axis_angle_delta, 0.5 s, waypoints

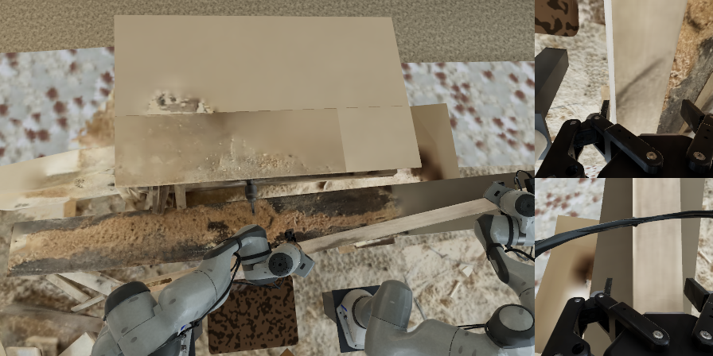R 362 -974 140, 18 -39 -91, -98 -12 -14, 88. L 261 -149 144, 16 -24 -96, 98 12 13, 87. Camera 222 -21 1489, 23 -3 -97, -11 -99 1

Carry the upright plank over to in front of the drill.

right position: -0.4 -1.8 0.3; rotation: -0.11 0.99 0.04 5.6; gripper: 6.7
left position: -0.7 0.3 0.3; rotation: -0.15 0.99 0.02 6.1; gripper: 6.8
